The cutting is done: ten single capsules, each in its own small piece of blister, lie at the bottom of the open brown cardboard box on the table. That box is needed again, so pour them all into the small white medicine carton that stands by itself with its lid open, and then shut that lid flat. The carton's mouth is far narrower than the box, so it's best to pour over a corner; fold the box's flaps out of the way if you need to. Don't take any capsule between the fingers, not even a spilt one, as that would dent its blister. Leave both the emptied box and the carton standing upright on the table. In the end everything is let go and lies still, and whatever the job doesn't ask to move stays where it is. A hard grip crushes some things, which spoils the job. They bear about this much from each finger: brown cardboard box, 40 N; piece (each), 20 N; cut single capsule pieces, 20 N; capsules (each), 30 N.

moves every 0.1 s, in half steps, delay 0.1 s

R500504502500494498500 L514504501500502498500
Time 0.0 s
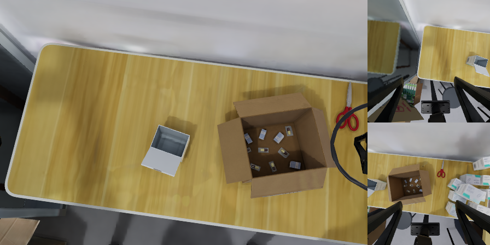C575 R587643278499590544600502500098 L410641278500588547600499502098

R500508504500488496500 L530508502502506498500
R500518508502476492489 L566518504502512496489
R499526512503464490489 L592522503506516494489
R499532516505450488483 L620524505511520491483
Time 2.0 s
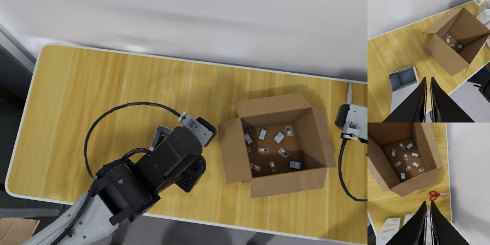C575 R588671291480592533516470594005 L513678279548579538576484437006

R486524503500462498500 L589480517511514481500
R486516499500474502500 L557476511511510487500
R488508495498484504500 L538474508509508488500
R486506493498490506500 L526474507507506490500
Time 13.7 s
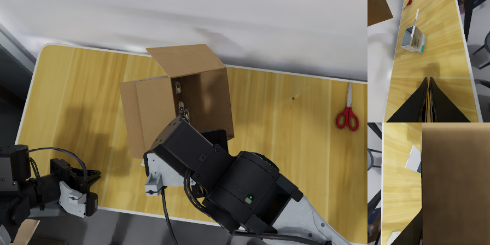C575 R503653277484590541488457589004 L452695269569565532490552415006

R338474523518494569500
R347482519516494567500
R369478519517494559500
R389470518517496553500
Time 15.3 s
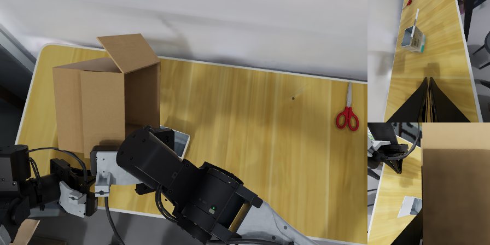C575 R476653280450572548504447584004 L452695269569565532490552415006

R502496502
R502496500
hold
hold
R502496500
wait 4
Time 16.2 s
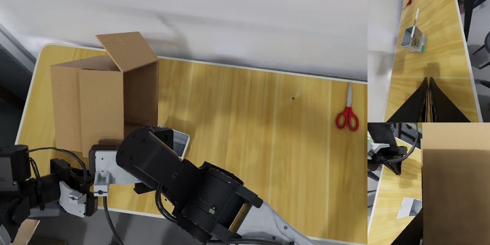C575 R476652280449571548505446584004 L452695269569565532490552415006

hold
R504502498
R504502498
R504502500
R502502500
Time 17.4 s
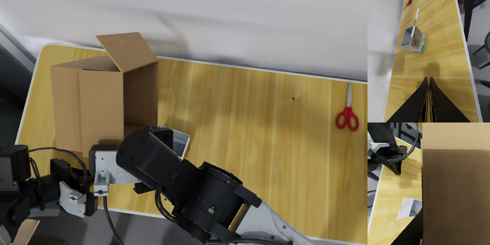C575 R476656280449572548504447584004 L452695269569565532490552415006

R498534502510498533500
R498522508514500539500
R495516512514502541500
R495516512514502541500
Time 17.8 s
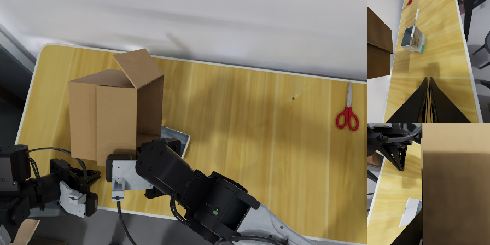C575 R479669278444567548508447584004 L452695269569565532490552415006

R495510510510502533500
R500506506509500527500
R502492504505500518500
R506490500503500510500
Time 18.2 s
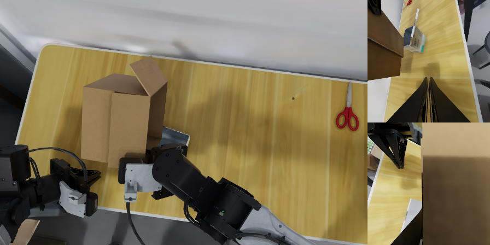C575 R479676279439563549513447584004 L452695269569565532490552415006

R504484500504502508500
R504484498504502508500
R504486498504500508500
R504486498504500506500
R504486500504500506500
R504486500504500506500
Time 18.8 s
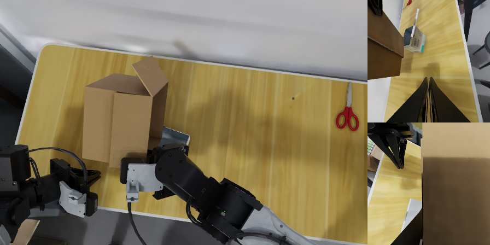C575 R480675279439562549513447584004 L452695269569565532490552415006

R502488500504500506500
R500492500
R500496502
hold
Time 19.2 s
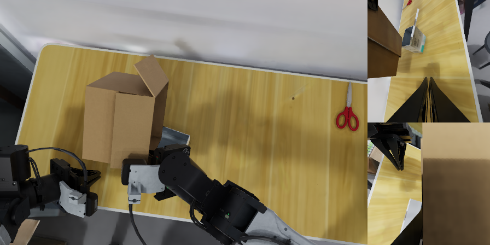C575 R480674278437560550515446583004 L452695269569565532490552415006

hold
hold
hold
hold
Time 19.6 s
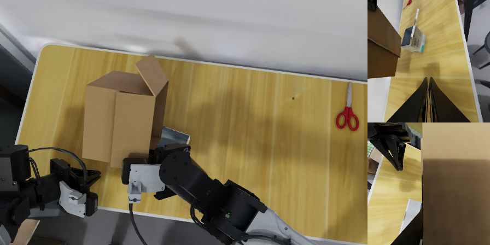C575 R480674279437559550515446583004 L452695269569565532490552415006

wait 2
R500500500500500506500
R502496500499500510500
R506492502501498522500
R508482504504496534500
R510478507506496540500
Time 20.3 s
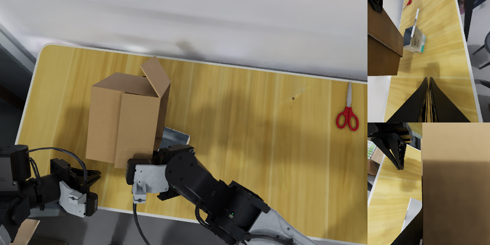C575 R482676278434556550518448583004 L452695269569565532490552415006

R506472504508496543500
R502468502510496541500
R502466500512496541500
R502468502512496539500
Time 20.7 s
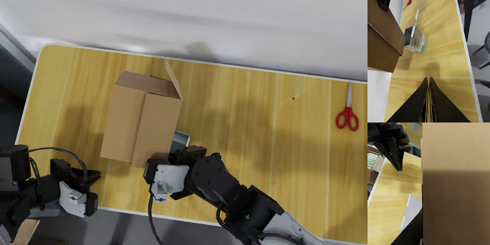C575 R486676278425544550527451583004 L452695269569565532490552415006

R504470502510498537500
R504472502510498533500
R506474500510498531500
R506478500510498529500
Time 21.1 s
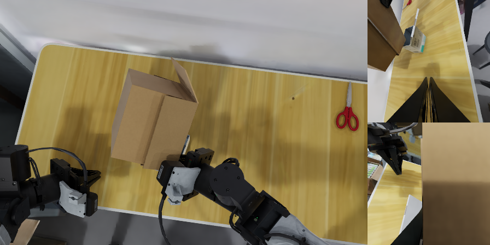C575 R489676278420532551533453582004 L452695269569565532490552415006

R506480500510498529500
R504484500509498527500
R504490500509498525500
R504500500507498524500
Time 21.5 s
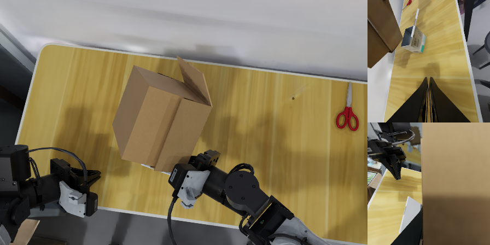C575 R491674278417519552540454580004 L452695269569565532490552415006

R506506500505498522500
R508504500505498524500
R508496500509498527500
R510494499508498529500
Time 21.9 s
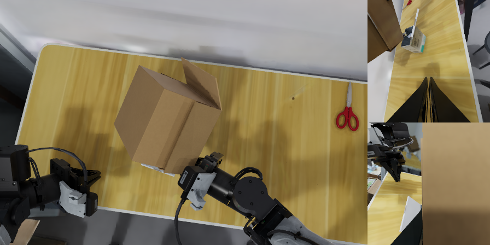C575 R493676277415510552544457579004 L452695269569565532490552415006

R510496497508498529500
R508500498505498520500
R506504500501500510500
R498510502494500492500
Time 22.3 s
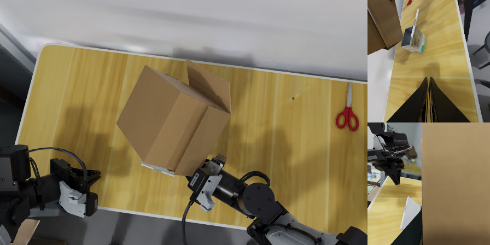C575 R495676277415500552548461578004 L452695269569565532490552415006

R494526504486502473500
R488530503480502457500
R482526505481502445500
R478526505482500437500
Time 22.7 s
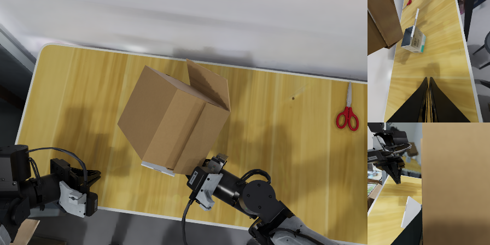C575 R494673278415511552544459580004 L452695269569565532490552415006

R478538499480500431500
R482542497480502429500
R484538495480502427500
R486524495484502431500
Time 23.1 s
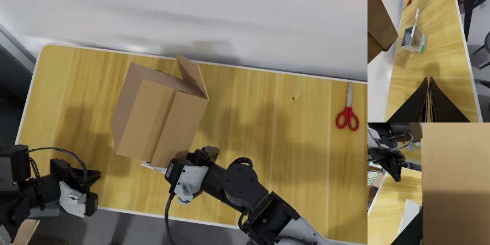C575 R489670279421534550533454583004 L452695269569565532490552415006

R488510495486500433500
R482492501493500454500
R472486506498500470500
R482512503497500478500
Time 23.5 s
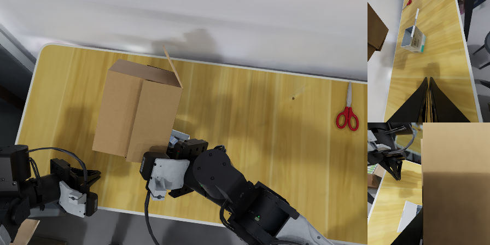C575 R484661280427547550525450583004 L452695269569565532490552415006

R490528501497500482500
R496532498497500484500
R494526500497498488500
R492524500499498488500
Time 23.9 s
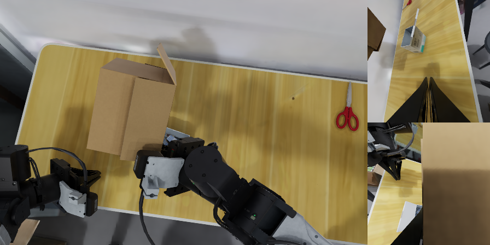C575 R484662280429550550524450583004 L452695269569565532490552415006

R492522502499498490500
R492516500500498492500
R496504500
R496494502
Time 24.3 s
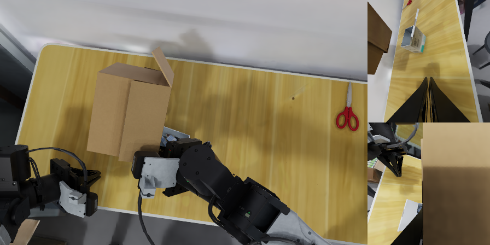C575 R483666279431554548520450584004 L452695269569565532490552415006

R498492502
R498496502
hold
hold
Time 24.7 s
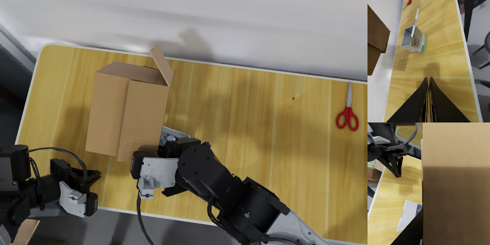C575 R483664280431553549520449584004 L452695269569565532490552415006

hold
R510496499498502494500
R518490497497502486500
R542478494494502470500
R565468492493502456500
R591476487487504441500
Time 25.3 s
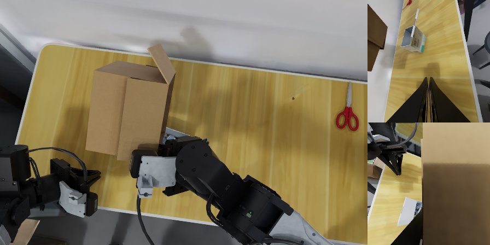C575 R485660280436559549516448584004 L452695269569565532490552415006

R613496480484504431500
R634524476478506423500
R644548474475508416500
R648564470473508414500
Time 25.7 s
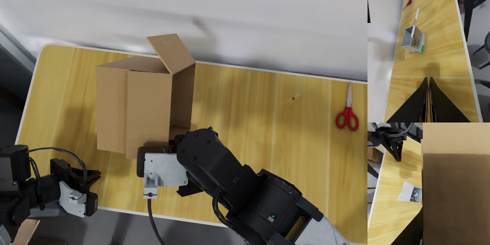C575 R498653279455575548503448585004 L452695269569565532490552415006

R650568467473508412500
R652568465473508414500
R652562467475508416500
R652562467475508416500
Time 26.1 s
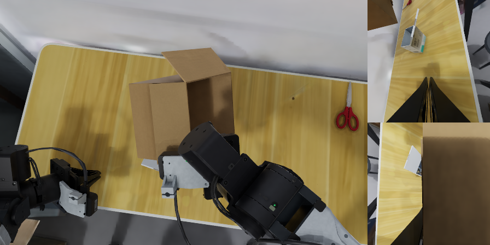C575 R515661276488591540488458590004 L452695269569565532490552415006

R652560467477508417500
R648560466477508417500
R648566464475508416500
R648570464473508414500
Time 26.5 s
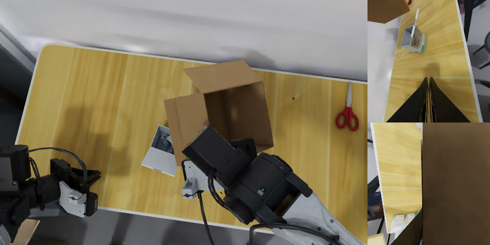C575 R531669274519592534478470593004 L452695269569565532490552415006

R644568464471508412500
R638560464473508414500
R632554465473508414500
R616542467476508425500
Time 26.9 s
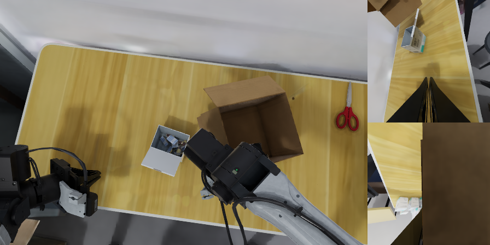C575 R545682272550583524474489596004 L452695269569565532490552415006

R602532470480506433500
R580518473483504449500
R566512474486504461500
R556502475490504469500
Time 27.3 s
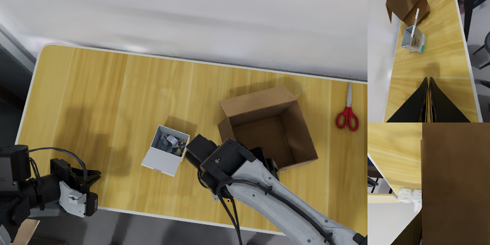C575 R552689271565573519474498596004 L452695269569565532490552415006

R551500477490504473500
R547496477489504475500
R545494477487504477500
R546494475487504477540
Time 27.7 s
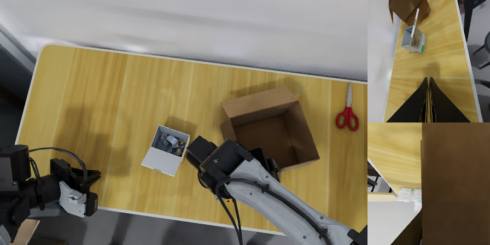C575 R553690271566572520474498597004 L452695269569565532490552415006

R546494475487504477540
R546494473485504477538
R546494471485504477517
R540492472485502479508
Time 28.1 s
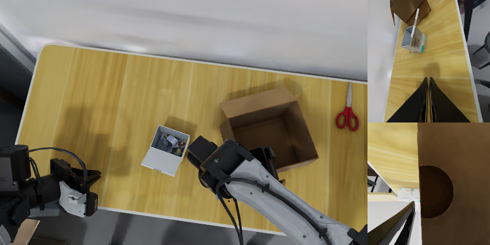C575 R555690271568571520475497597059 L452695269569565532490552415006

R531490476485502483500
R521488481489500487500
R515490485491500489500
R507480490498500498500
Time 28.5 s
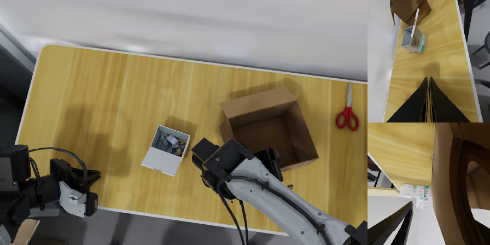C575 R558689269572567516476503597059 L452695269569565532490552415006

R498470496504500506500
R490444503517500521500
R479416511530500536500
R475410515543508547500
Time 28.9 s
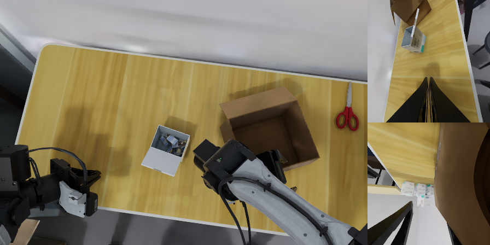C575 R558685268570569518476499597059 L452695269569565532490552415006

R477422513551516549500
R482454507553528549500
R482474507557536549500
R479486509563542554500
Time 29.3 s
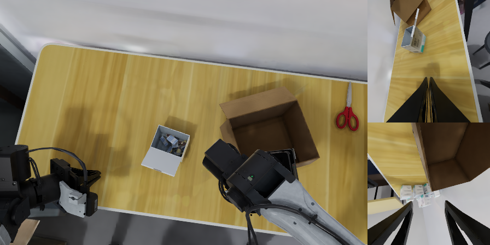C575 R558674269559575530488471595059 L452695269569565532490552415006

R477488511567544556500
R475484517573544560500
R473480520575544560500
R471476522577544558500
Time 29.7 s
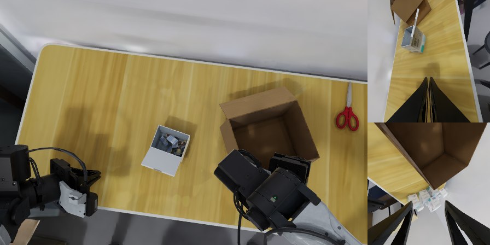C575 R559674268552576539516447583059 L452695269569565532490552415006

R471474524577544558500
R471476524567536552500
R473476524558530545500
R473476524544520535500
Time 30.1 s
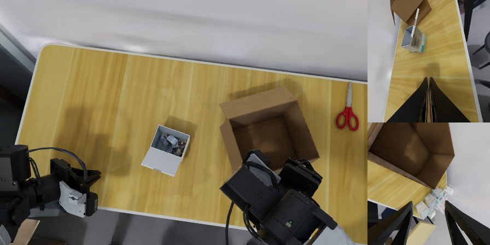C575 R559673268547573550540432561059 L452695269569565532490552415006

R475480523533512526500
R475482521525504521500
R477482519521502517500
R477482517519500517500
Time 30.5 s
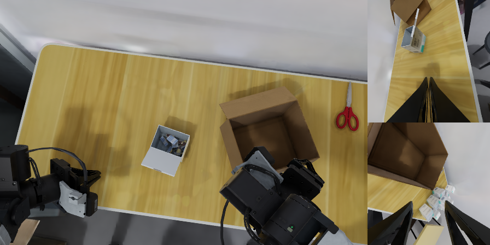C575 R558672269547571552546430555059 L452695269569565532490552415006

R477482517517498517500
R479484515515498515500
R485488511509498511500
R490496507506500504500
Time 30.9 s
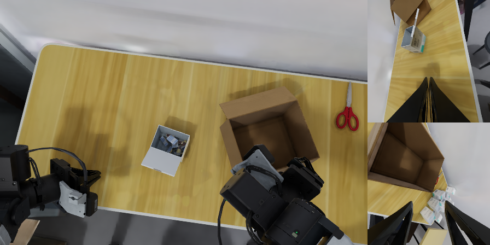C575 R556670270542570557550429550059 L452695269569565532490552415006

R494498504
R498500502
hold
hold
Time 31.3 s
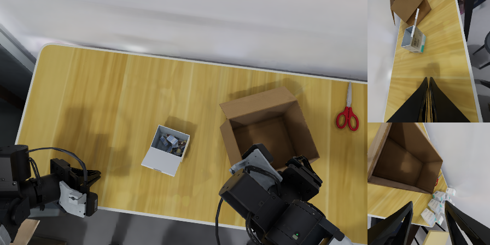C575 R555670271542570558551429549059 L452695269569565532490552415006

hold
R488498497502500506500 L504500504496500498500
R474498493505500512500 L508502508492502496500
R443498483514502529490 L521502521483506489512
R419498473522504543490 L532496534477508481512
R398510462529508558484 L544490545474510472522
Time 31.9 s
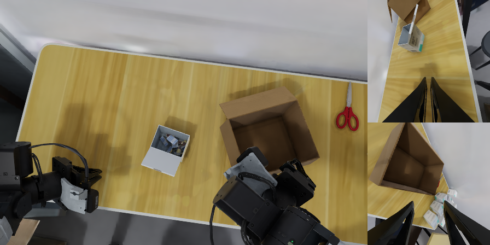C575 R548670268534570563556431546050 L453698271570566526490545411017

R390522456532512568489 L554488543468514468515
R387542451536514574485 L560488541464514464522
R386554453538518578490 L560486539462516462515
R378564463539520582485 L560486535460516462522
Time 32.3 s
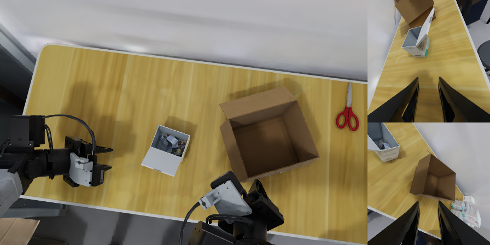C575 R530676259513566574575445537030 L460699280580559512490532406046

R369570474539520584490 L560486533458516462515
R358570490539520584486 L560486529456516461523
R348560501539518584491 L561486527454516461515
R349542513535514580491 L555486523456514463519
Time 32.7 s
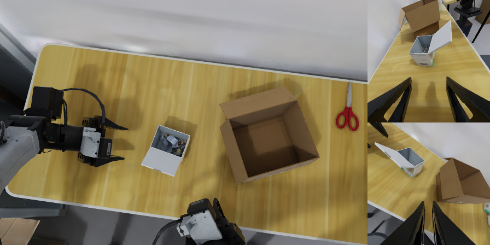C575 R510690254497554584591466525012 L468699289588547495487515402074

R355530520534512574500 L551486519458514466512
R385508519527510562500 L540484506466510470511
R405494517521508551500 L532482500471508476505
R439478513516504537500 L521482489479504483500
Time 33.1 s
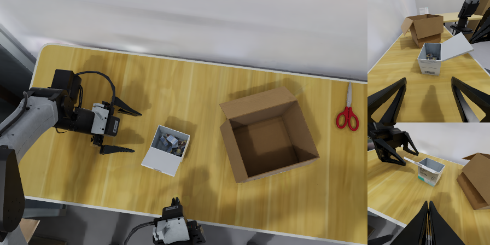C575 R493698256488541590598488518005 L473700294593535485483502402089

R463478508511502525500 L515484489485504487500
R482486505507502512500 L511488489489502489500
R490494501504500504500 L508492492490502491500
R492498502 L508494492492502494500
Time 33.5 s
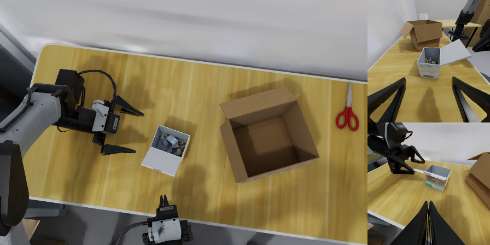C575 R489696257485536592599498517005 L474698293593531483482500402089

R494500500 L508496494492502494500
R494500500 L508496494494502496500
R496500500 L506496496
R496498500 L502498498
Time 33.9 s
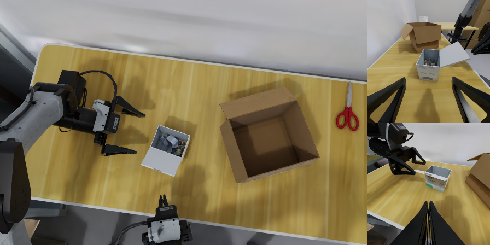C575 R488696257485536592599498517005 L475698292594529481481497402089

hold
hold
hold
hold
